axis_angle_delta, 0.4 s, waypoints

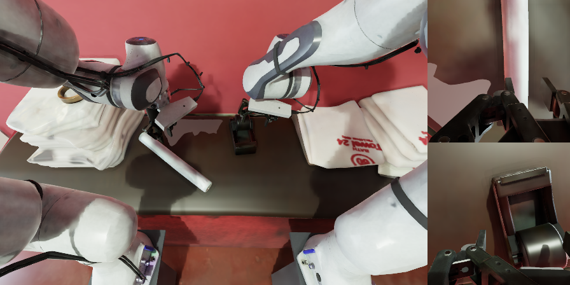R 457 -110 135, 1 14 -99, 11 98 14, 88. L 360 223 167, -1 3 -100, -78 63 2, 36. Camera -117 28 728, 63 3 -78, 2 -100 -2

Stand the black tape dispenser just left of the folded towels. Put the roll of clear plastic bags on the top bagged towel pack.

right position: -1.2 -0.5 0.9; rotation: -0.45 -0.59 0.67 7.3; gripper: 8.8
left position: -0.4 -0.6 -2.6; rotation: -0.66 -0.34 0.67 1.5; gripper: 3.5
